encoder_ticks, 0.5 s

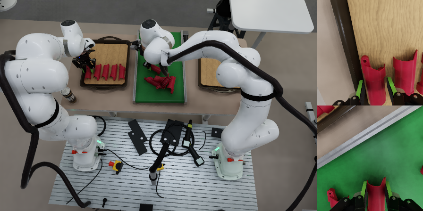R joints 17 29 34 -95 -21 121 -3, 478 61 58, 1 -2 -100, 89 -46 2, 37. L joints 6 -2 0 -140 -1 130 6, 439 457 38, -16 -1 -99, 2 -100 1, 46. Camera -274 3 1085, 42 0 -91, 4 -100 1
2240,2378,2434,969,1809,3427,2009,37,2111,2020,2043,456,2037,3523,2119,46

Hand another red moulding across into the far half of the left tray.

2239,2295,2410,957,1881,3383,2213,0,2082,1952,2014,490,2006,3430,1961,57
